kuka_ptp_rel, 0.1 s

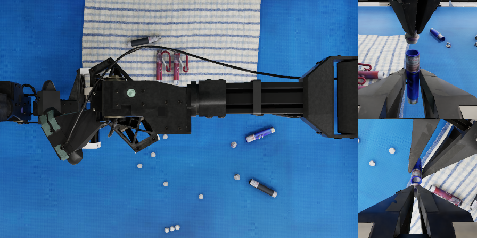R joints 0 37 -36 2 87 -30, -3 67 130, -4 3 -100, 88 48 -2, 1. L joints 0 29 63 1 -92 -1, -1 71 76, -1 -100 -1, -100 1 0, 12. Camera -20 -14 860, 0 -1 -100, -2 -100 1

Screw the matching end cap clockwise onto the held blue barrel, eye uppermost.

R: PTP_REL {A1 0.00, A2 -0.71, A3 0.82, A4 0.03, A5 -1.01, A6 -0.07}
R: GRIP(0.0)
L: GRIP(0.0)
